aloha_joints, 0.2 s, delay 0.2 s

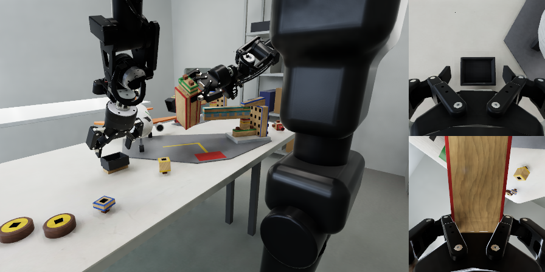R joints 70 -24 -8 83 42 17 -2, 393 54 211, 28 90 -34, -86 7 -51, 64. L joints -84 25 50 -72 30 2 12, 468 285 58, 50 -2 -86, -4 -100 0, 86. Camera -131 587 296, 62 -73 -29, -77 -64 0
[-1.471, 0.443, 0.875, -1.252, 0.517, 0.032, 0.213, 0.98, 1.217, -0.418, -0.143, 1.443, 0.725, 0.290, -0.035, 0.73]

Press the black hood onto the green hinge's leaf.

[-1.401, 0.392, 0.866, -1.152, 0.510, 0.020, 0.188, 1.00, 1.217, -0.418, -0.143, 1.443, 0.725, 0.290, -0.035, 0.28]
